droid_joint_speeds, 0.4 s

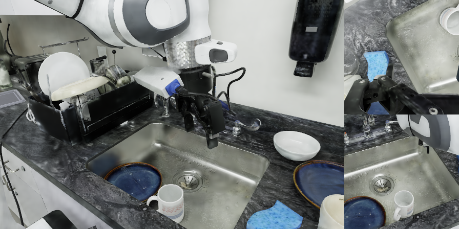R joints -12 -28 -2 -147 -8 124 11, 393 -123 216, 5 -12 -99, 38 92 -9, 88. Camera 30 -374 500, 66 60 -45, 66 -75 -4

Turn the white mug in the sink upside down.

[-0.01, 0.41, -0.10, 0.10, 0.36, 0.02, 0.18, 0.00]
